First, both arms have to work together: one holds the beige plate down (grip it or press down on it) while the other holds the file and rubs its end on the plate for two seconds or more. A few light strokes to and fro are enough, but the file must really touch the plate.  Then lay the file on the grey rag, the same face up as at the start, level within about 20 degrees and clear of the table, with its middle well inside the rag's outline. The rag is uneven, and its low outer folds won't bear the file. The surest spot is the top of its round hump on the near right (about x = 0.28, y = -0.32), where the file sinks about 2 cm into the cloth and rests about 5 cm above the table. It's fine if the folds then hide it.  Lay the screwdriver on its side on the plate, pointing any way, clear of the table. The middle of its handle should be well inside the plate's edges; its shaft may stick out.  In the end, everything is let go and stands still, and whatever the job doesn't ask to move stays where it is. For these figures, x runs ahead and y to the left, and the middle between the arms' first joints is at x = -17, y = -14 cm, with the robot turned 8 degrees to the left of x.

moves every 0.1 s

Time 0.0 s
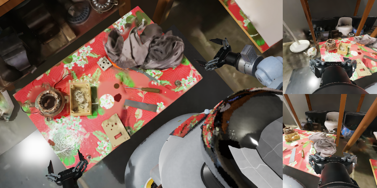C578 R554787360434558547558501581104e647710251 L426787257468559574592501539104e511709142

R491502490498498497493 L507504503498504499491
R481504481496496494494 L513508505497509499491
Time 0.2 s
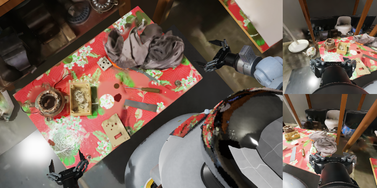C578 R553789357435562545558501582100e647710251 L428788257471560575594501535100e509709142

R473502475495494493485 L516511507496511499479
R471502475495494492488 L517513506496511499483
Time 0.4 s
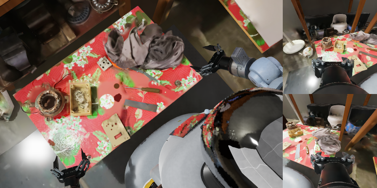C578 R548791352438568539554501584092e648711253 L432791259477562575596502528088e505708141

R470501476495493492492 L518512507496512498489
R470500476496493492488 L517512506496512499482
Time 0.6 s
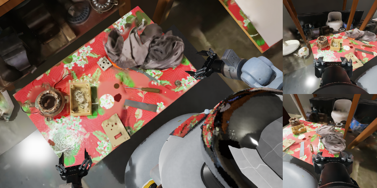C578 R543792347441574534551501586086e647712257 L435793260485565575598501519079e500708140

R471501476497494492489 L516511507496512500484
R470501474496494493492 L518512507496511499489
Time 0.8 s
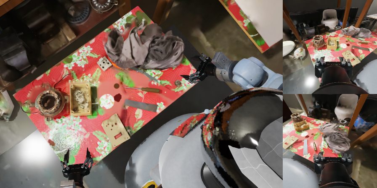C578 R538793341445578529547500588079e647714262 L439795261491567574599502510068e496707140

R471503475496494493489e520491579 L517511507495511499482
R471504477497494493491e528472632 L518512507495512499484
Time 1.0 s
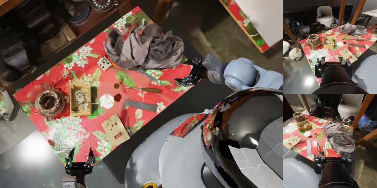C578 R531793337447581526546502589073e650713277 L443798262498570572600501502058e491707140

R477510472497491489493e507473636 L517511507496512500489
R477512471497491489490e481488609 L517512507496511500483
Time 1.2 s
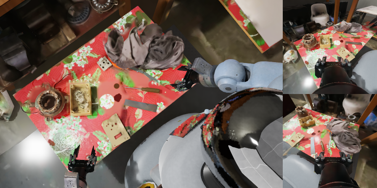C578 R527796331453586521541501591068e650709302 L446800264504572570600501494050e486708141

R475511474498492492492 L517512507496512500485
R474511477498493493495 L517511507496512500489
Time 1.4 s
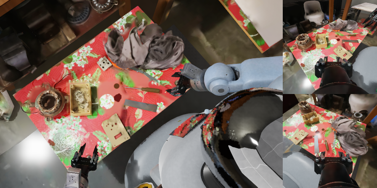C578 R522798325457589516537501593062e643709317 L450802265510574567599501485039e482708143

R476513478498493493492e454506559 L516511507495511501482
R475514481499493493493e451507550 L518512507495511501484
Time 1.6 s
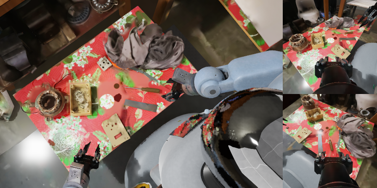C578 R517801320461591513533501594058e634711328 L453805266514576563597501477030e477709144

R476515481499493493495 L518511508496512501489
R476515482499494494494 L516511507496511501483
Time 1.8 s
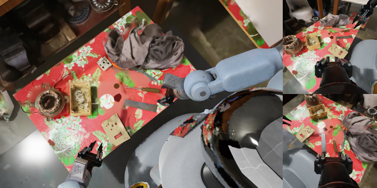C578 R512805315465593510528501596055e624714335 L457807267519578559595501469021e474710146

R481515485500495495495 L514509506497510501486
R484513488500496496500 L512507505498508500491
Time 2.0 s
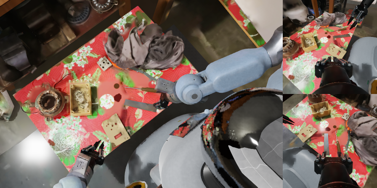C578 R509807312468594508525500597052e616716338 L460809268522580556593500462010e471711148

R488511490500497497500e471503513 L509506504498506500500
R490507494500497498500e477500512 L506505503498505501500
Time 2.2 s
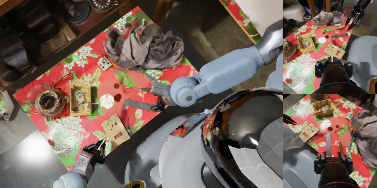C578 R506809310470595507523500597051e611717340 L461810269525580554591500459009e469712150

R493506495500498498500 L505504502498504501491
R493505497500499498500 L505504502499503500491
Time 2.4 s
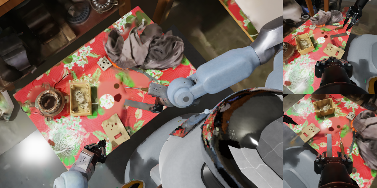C578 R505810309470595507523500597051e608717341 L462810269525581553590500457004e468713151

R495505495e482496511 L504503502499503500500
R495504497500499499500e480492515 L503503501499503501500
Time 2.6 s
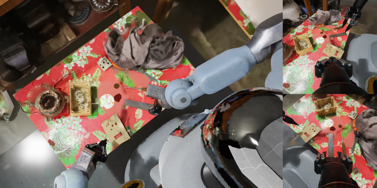C578 R504812307472596506522501598051e604717343 L463811270526581552589500454000e467713152

R495504499 L503502502
R495504498500499499500 L504503501499502500500
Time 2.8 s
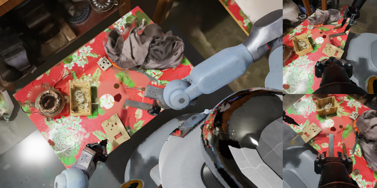C578 R503812307472596506521500598051e601716345 L464812270527582551588500453000e467713152

R496504496500499498500e482494510 L504503501499503500500
R496502499e480489514 L502502501
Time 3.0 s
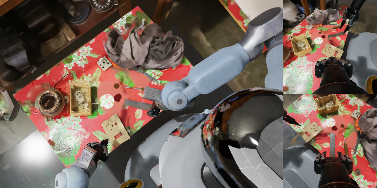C578 R503813305474596505521501598051e598715346 L465812270528582550587500451000e466714153

R497500503
R500500502
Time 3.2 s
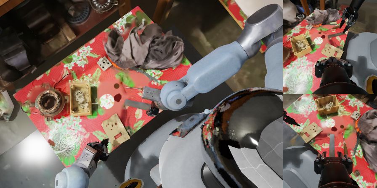C578 R502813306474596506520500598051e596714348 L465812270528582550587500451000e466714153

hold
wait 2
R499509500 L501505505
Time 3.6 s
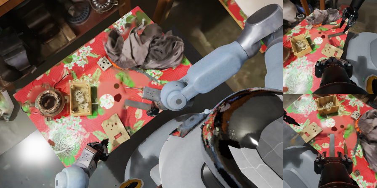C578 R502813306473596506520500598051e596714347 L465813271528582550587500451000e466714153

R498516501500501500500 L503510509
R500518501500502500500 L504510510
